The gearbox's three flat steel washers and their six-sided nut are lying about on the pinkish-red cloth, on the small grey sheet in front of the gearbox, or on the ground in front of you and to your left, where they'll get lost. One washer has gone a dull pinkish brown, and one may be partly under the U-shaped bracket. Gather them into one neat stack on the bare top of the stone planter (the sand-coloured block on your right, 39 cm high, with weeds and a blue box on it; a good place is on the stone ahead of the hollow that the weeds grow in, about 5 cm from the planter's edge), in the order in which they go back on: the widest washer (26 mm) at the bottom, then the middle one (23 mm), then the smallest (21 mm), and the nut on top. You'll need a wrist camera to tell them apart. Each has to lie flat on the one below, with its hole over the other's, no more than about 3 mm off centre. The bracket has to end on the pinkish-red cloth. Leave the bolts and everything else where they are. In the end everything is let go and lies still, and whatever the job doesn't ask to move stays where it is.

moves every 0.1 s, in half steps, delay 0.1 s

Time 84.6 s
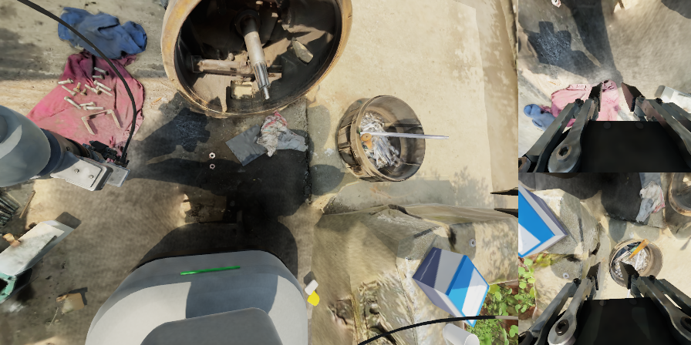C575 R649568243498600500476499597036e629470161 L436642264500600500460500408036e371538208

R459628523491506513500e538582547
R445642525491506513500e535594554
R430654526490504514500e532604561
R414662527488502514500e524612572
R396666528487498512500e515618581
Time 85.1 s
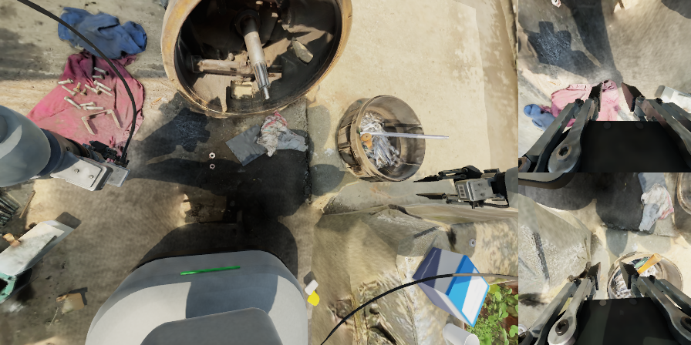C575 R636603249487599493480504598036e637492175 L436642264500600500460500408036e371538208

R379668527488496508500e502622587
R363664525487492506500e488622596
R347658520487488506500e472624599
R338650519488484502500e457620603
R329638517492480500500e442614604
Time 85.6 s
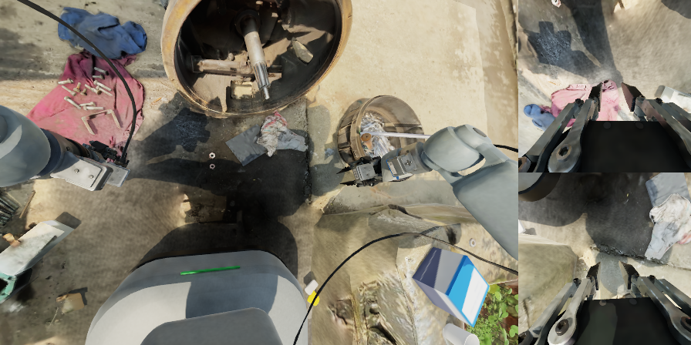C575 R602644256483597481473513595036e635522198 L436642264500600500460500408036e371538208

R324624514495476497500e429604602
R324610513498474494500e416594599
R322594513503472495500e406584594
R326580512506472494500e399572588
R334564512510472493500e395560579
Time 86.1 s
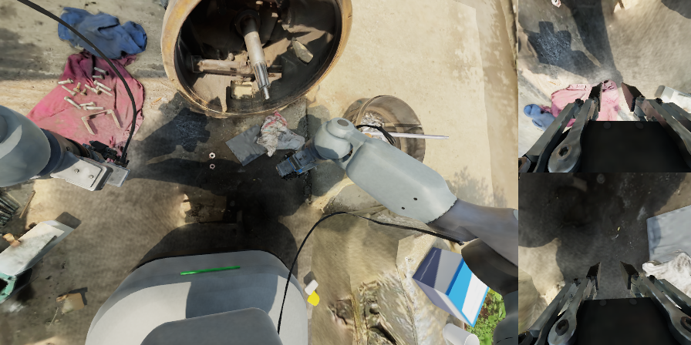C575 R558672260491597478454515587036e615547222 L436642264500600500460500408036e371538208

R338550512515470493500e392550571
R347538514515470495500e392538563
R359528512515472495500e395530553
R375518516518476497500e403522545
R389510513518480497500e413514535
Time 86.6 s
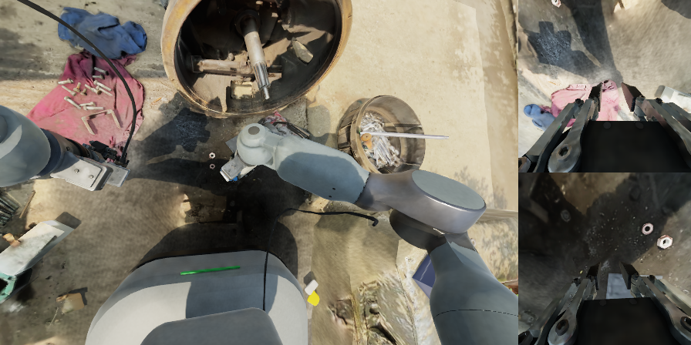C575 R518682264499599490434507575036e589559238 L436642264500600500460500408036e371538208

R405504512516482497500e425510527
R421500510514484498500e438506521
R446500508510488499500e455502516
R470500505506494500500e473500508
R493502504e490500503
